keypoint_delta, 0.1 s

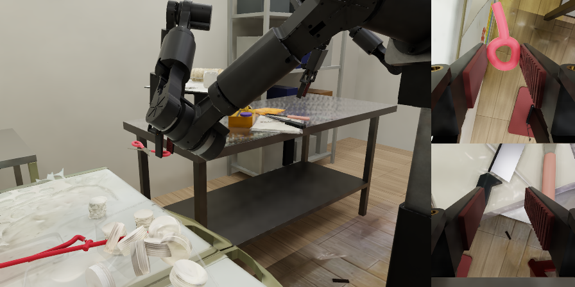R 392 239 1562, -28 94 20, 57 -1 82, 41. L -144 292 905, -11 99 12, 63 -2 78, 33. Camera 394, 0 29 96, 100 1 0

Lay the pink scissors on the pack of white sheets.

R486496465503503484495501500 L549497531491499482524498541
